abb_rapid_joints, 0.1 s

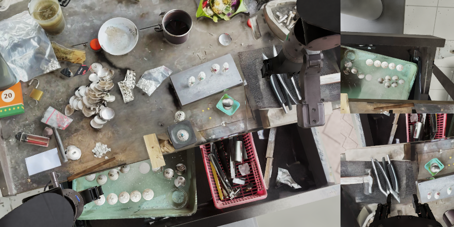R joints 111 48 -128 -97 -6 -37 60, 407 -258 267, 0 0 -100, 16 99 0, 40. L joints -95 68 117 -135 29 -12 -69, 271 207 235, 16 -1 -99, -5 100 -2, 36. Camera 179 44 1116, 23 -6 -97, -26 -96 0
T_ROB_R: MoveAbsJ [111.2,48.5,-128.1,-96.6,-6.0,-37.0,60.5], vmax, fine, tool0;
T_ROB_R: g_MoveTo 40.0;
T_ROB_L: MoveAbsJ [-94.8,68.0,117.3,-135.4,29.2,-12.5,-68.8], vmax, fine, tool0;
T_ROB_L: g_MoveTo 36.3;

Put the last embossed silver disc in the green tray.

Stop;
